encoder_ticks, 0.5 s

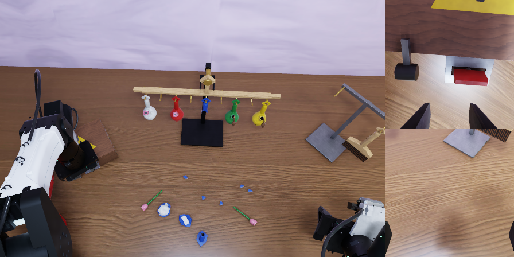R joints -18 24 28 -43 -5 -4, 203 -299 184, 76 -15 -63, -20 -98 0, 96. L joints 15 108 79 -61 -1 -18, 331 350 95, 0 0 -100, 57 -82 0, 35. Camera 66 59 849, 47 -1 -88, 1 -100 2
1845,2326,2371,1561,1996,2005,96,2222,3282,2950,1352,2038,1841,35

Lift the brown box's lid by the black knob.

1845,2326,2371,1561,1996,2005,96,2263,3153,2796,1528,2010,1926,37
